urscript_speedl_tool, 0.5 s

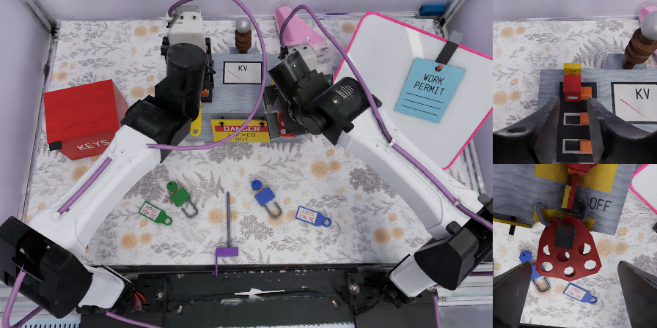R 106 692 320, -6 86 51, 98 -6 21, 85. L -104 633 429, 1 36 93, 100 0 -1, 25. Camera 893, 0 95 31, 100 0 0

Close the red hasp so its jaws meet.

speedl(in_tool([-0.001, -0.001, 0.001, 0.00, 0.01, 0.00]), a=5) # right
rq_move(5) # right
speedl(in_tool([0.000, 0.000, 0.000, 0.00, 0.00, 0.00]), a=5) # left
rq_move(182) # left
